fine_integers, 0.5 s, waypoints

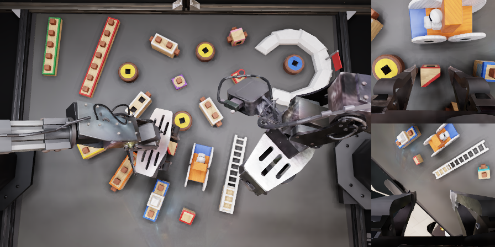R -12 -120 238, -30 25 -92, 58 -72 -38, 50. L 37 35 17, -8 -24 -97, -96 28 1, 55. Camera 3 0 712, 14 0 -99, 0 -100 0
-1215,-12010,23843,-26155,-9525,2809,4951,3686,3465,1737,17529,-23412,2144,5504

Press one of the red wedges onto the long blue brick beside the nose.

-1252,-12028,23862,-26172,-9537,2799,5024,3686,3465,1737,17471,-23448,2096,0
